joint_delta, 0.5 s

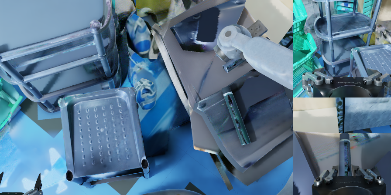R joints -161 -41 100 75 157 18 65, 554 -464 66, 18 -44 -88, -93 -37 -1, 32. L joints 111 -78 -73 -136 -17 32 39, 298 335 206, 79 -20 -58, -26 -97 -2, 103. Camera 114 14 1260, 29 -7 -95, -23 -97 0

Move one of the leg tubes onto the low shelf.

R468480502467502502474489
